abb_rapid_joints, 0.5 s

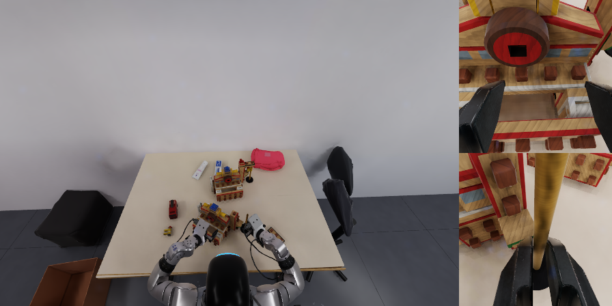R joints -33 -48 1 -31 63 67 1, 317 -89 111, 66 55 -50, 64 -77 -1, 9. L joints -30 48 -2 -39 -83 65 29, 292 85 118, 73 -47 -49, -53 -85 2, 66. Camera -61 -8 1004, 70 1 -72, 2 -100 1
T_ROB_R: MoveAbsJ [-33.1,-48.1,0.9,-30.5,62.8,67.2,1.4], vmax, fine, tool0;
T_ROB_R: g_MoveTo 8.9;
T_ROB_L: MoveAbsJ [-29.8,47.7,-2.4,-39.5,-82.9,65.2,29.1], vmax, fine, tool0;
T_ROB_L: g_MoveTo 66.4;

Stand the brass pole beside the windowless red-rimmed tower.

T_ROB_R: MoveAbsJ [-28.4,-49.0,5.6,-30.1,55.3,59.1,7.4], vmax, fine, tool0;
T_ROB_R: g_MoveTo 0.0;
T_ROB_L: MoveAbsJ [-29.7,48.0,-2.5,-39.0,-82.7,65.8,30.3], vmax, fine, tool0;
T_ROB_L: g_MoveTo 67.0;
